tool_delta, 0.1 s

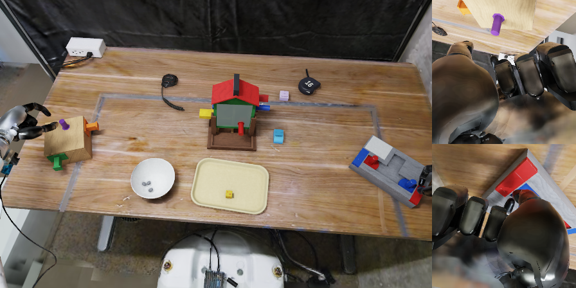R 612 837 356, -20 96 17, -66 0 -75, 4, tips 9 -151 236, 7 -161 236, 13 -139 144, 30 -147 140, 45 -146 122. L -496 733 526, 47 73 50, -70 -4 71, 34, tips -41 137 239, -41 179 239, -17 145 149, 0 151 138, 18 158 128. Camera 900, 0 86 52, 100 0 0

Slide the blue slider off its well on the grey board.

R482500514500500500499l500500500 L500500500500500500502t500500500i500500500l500500500
